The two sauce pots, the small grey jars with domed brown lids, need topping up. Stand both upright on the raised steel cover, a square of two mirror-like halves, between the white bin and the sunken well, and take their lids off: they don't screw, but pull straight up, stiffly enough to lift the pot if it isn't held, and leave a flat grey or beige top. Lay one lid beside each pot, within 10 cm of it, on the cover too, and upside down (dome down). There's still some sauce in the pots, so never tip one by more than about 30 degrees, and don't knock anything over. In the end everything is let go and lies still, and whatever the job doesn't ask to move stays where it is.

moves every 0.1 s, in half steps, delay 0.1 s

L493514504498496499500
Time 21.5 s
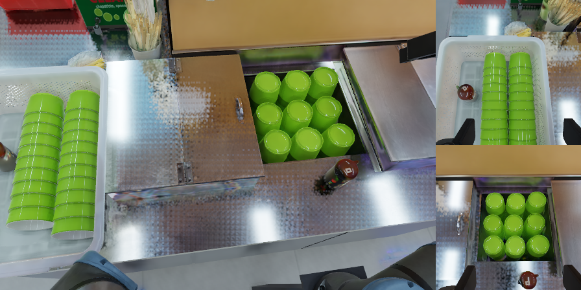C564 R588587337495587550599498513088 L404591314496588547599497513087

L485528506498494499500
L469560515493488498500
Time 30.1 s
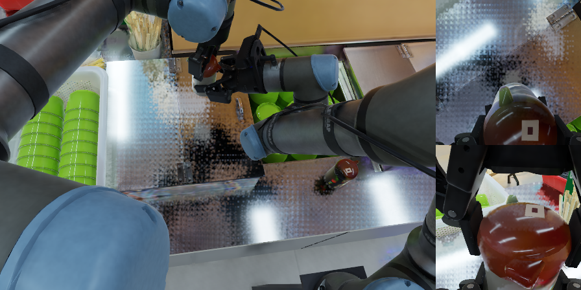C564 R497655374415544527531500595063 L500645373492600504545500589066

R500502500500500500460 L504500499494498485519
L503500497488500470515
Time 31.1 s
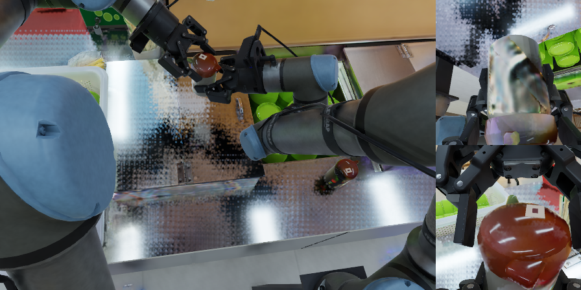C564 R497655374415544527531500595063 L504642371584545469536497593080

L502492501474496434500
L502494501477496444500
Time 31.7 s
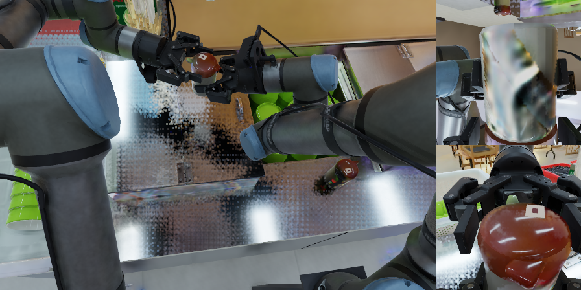C564 R497655374415544527531500595063 L504640371594489469531499595079

L502496499487498468500
L502498499492498477460
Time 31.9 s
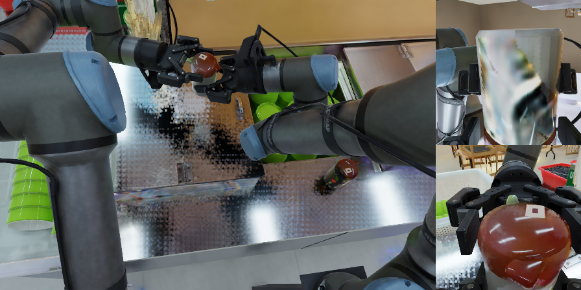C564 R497655374415544527531500595063 L504639371593479470531500595079

L502500499495500489460
L501500498498500501460
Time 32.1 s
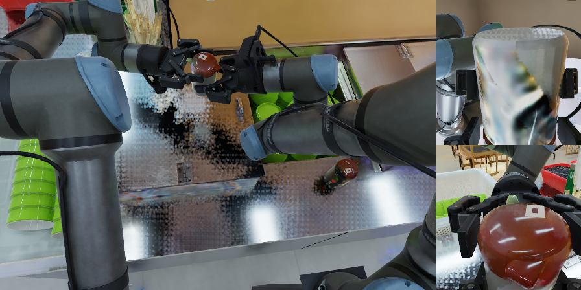C564 R497655374415544527531500595063 L504639371592474471530500595065

L501498498498500501460
L501486498500500500460
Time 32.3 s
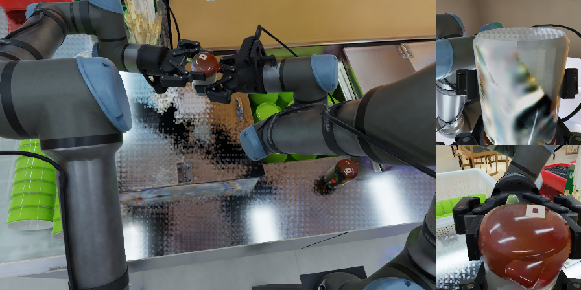C564 R497655374414544527531500595063 L504639371592474471530500595065

L502470499500500500460
L502456499
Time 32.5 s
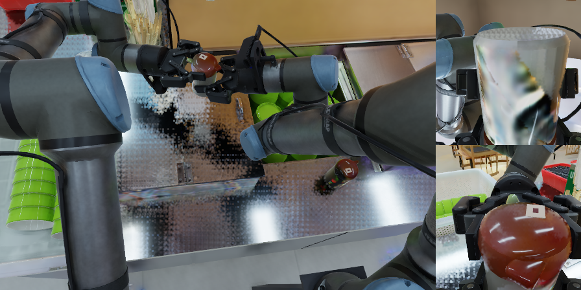C564 R497655374414544528531500595063 L504638371592474471530500595065

L501448498
L500468500
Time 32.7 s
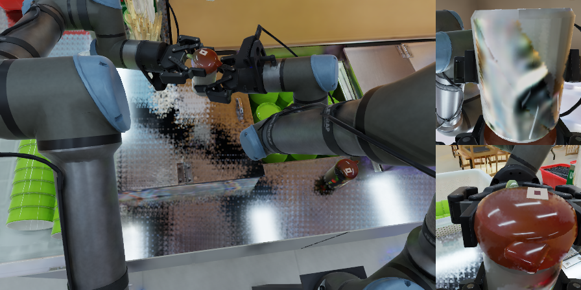C564 R497655374414544528531500595063 L504634371592474471530500595065

L500482500
L500496500
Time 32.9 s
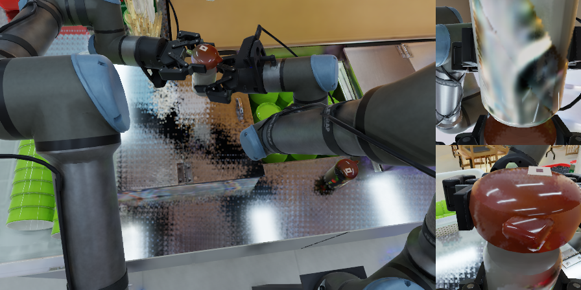C564 R497655374415544527531500595063 L504632371592474471530500595065

hold
hold
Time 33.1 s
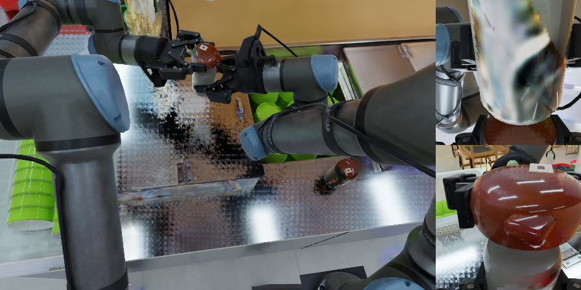C564 R497655374415544527531500595063 L504632371592474471530500595065

R504518499 L495500497512500497490
R508536498 L491504496526498495490
R517576493 L480512493556496491490
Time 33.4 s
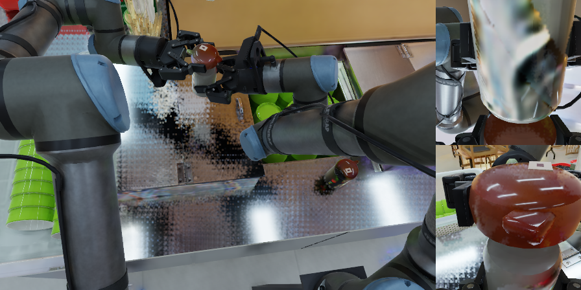C564 R497658374415544527531500595063 L504632371592475470530494595065

R525600491 L473516493574494491490
R527614491 L462522489596492487490
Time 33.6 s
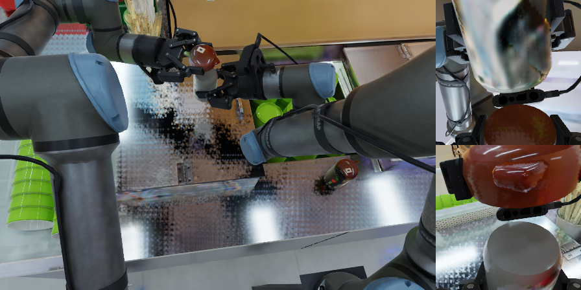C564 R499666373415544527531500595063 L501634370592479466527472592065

R525608493 L460524488608490486490
R515580496 L458530489616490484490
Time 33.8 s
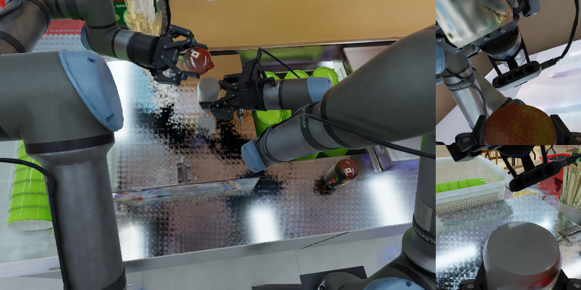C564 R501676372415544527531500595063 L498636369592487464523443579065

R510556497 L460532490618492483490
R502530499 L464540495615496480490
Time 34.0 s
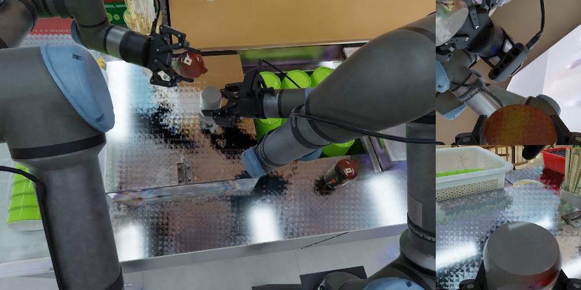C564 R502682372415544527531500595063 L494639368593496463517417553065

R502524499 L468546498615500480490
R501512502 L476558502615506480490
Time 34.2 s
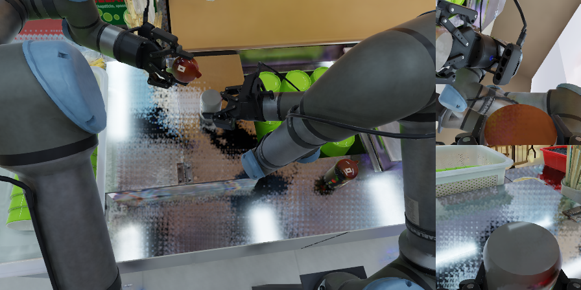C564 R502684372415544527531500595063 L491643368593503463511403520065

R501506502 L481564505615510482490
R501504502500500500523 L486576510615518482490
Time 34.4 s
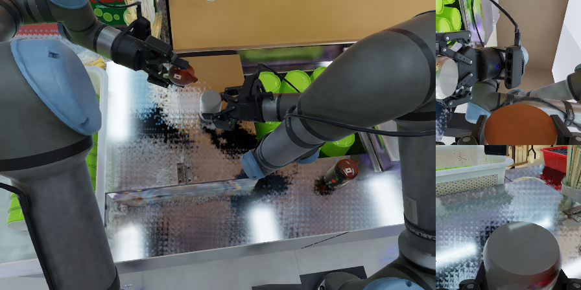C564 R502684372414544527530500595063 L490649368592511463506402484065

R500504500500500500523 L491584515613522482490
R500506500500500500523 L499594519614526484490
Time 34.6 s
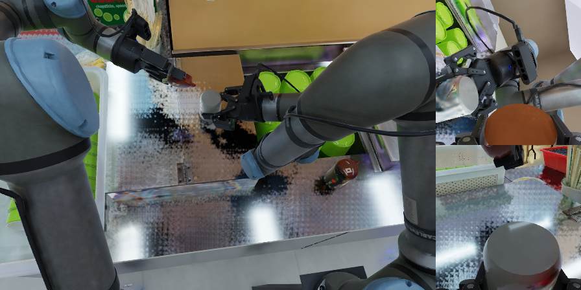C564 R502684372414544527530500595067 L488656370591520463498414450065

R500504500500500500518 L503600520612528485490
R515492496500500500505 L505600519610530487490
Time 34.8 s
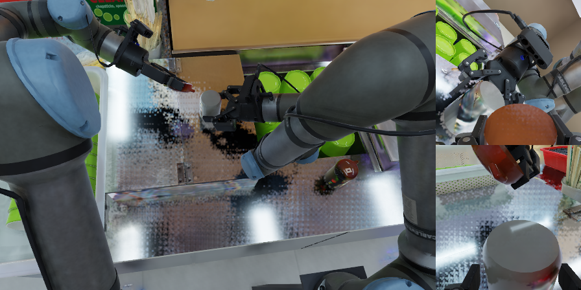C564 R502685372414544527530500595085 L489666372589529464489437423065

R531478492 L505596519607530488490
R559458482 L507584517590524488490
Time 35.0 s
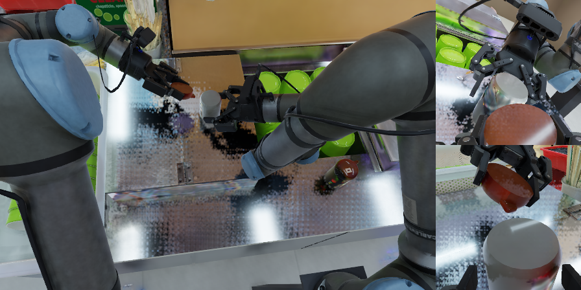C564 R505684371414544527530500595085 L489675373587537467479467408065

R575446478 L504570515574520491490
R569448480 L503554510542512495490
